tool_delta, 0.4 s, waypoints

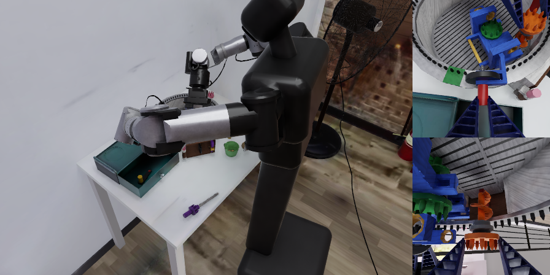R -38 909 1034, -8 71 -70, 100 2 -10, 45. L -173 916 959, 33 71 62, 88 1 -47, 14. Camera 1044, 0 70 72, 100 -1 0

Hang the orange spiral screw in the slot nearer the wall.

R511502514499500500455 L500500500500500500486
